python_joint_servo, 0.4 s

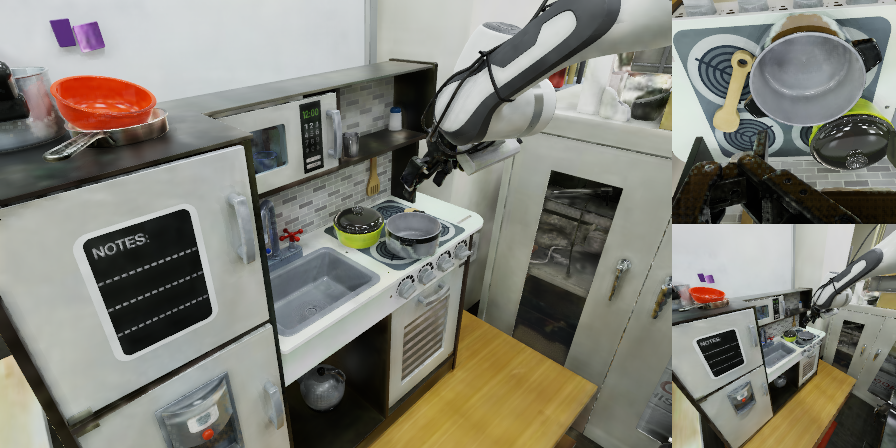R joints -27 28 12 -106 -1 156 -14, 718 -192 155, 41 -3 -91, 5 100 -1, 85. Camera 219 452 518, 68 -55 -48, -65 -76 -4
arm.servo_j([-0.469, 0.482, 0.210, -1.845, -0.012, 2.730, -0.252])
arm.gripper.move(0.085)

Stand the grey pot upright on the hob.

arm.servo_j([-0.483, 0.450, 0.238, -1.893, 0.017, 2.763, -0.269])
arm.gripper.move(0.088)
